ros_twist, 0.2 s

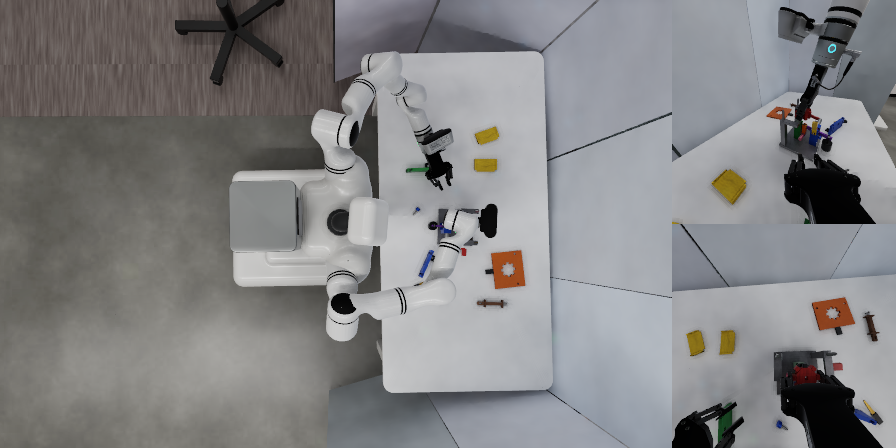R 405 -9 122, 26 -3 -97, -6 -100 1, 50. L 348 132 102, 40 -79 -47, -89 -46 0, 19. Camera -17 -50 2007, 0 3 -100, 100 -2 0

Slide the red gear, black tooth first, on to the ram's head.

right_twist: {linear: {x: 0.023, y: -0.002, z: -0.001}, angular: {x: 0.00, y: 0.00, z: 0.00}}
right_gripper: {position: 0.039}
left_twist: {linear: {x: 0.000, y: 0.000, z: 0.000}, angular: {x: 0.00, y: 0.00, z: 0.00}}
left_gripper: {position: 0.019}
